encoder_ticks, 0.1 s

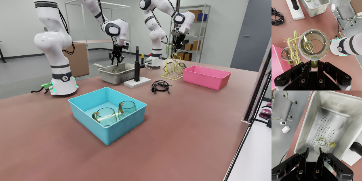R joints 36 -2 45 -142 17 131 -51, 25 -101 147, -20 -12 -97, 83 50 -24, 44. L joints 10 -37 -10 -162 -16 108 123, 250 487 230, -27 -17 -95, -90 40 18, 17. Camera 990 -823 429, -64 65 -40, 71 70 1
2458,2026,2562,434,2243,3535,1469,44,2157,1632,1930,210,1864,3280,3444,17

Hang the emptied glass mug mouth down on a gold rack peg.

2457,2015,2562,425,2251,3532,1452,44,2179,1686,1959,208,1912,3366,3545,0
